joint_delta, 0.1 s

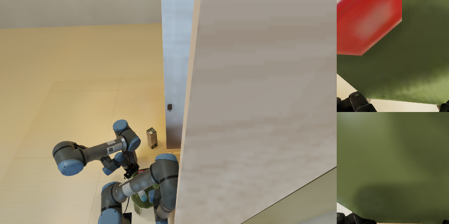R joints 97 -36 137 -186 -83 -130, 325 -117 201, -10 11 -99, 70 71 0, 73. L joints -55 -23 140 -18 76 80, 55 117 191, 27 -11 -96, -71 -69 -12, 75. Camera 293 -528 1739, 6 66 -75, 100 -9 0

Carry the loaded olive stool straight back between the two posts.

R507507521478500502459 L455500494519504454461
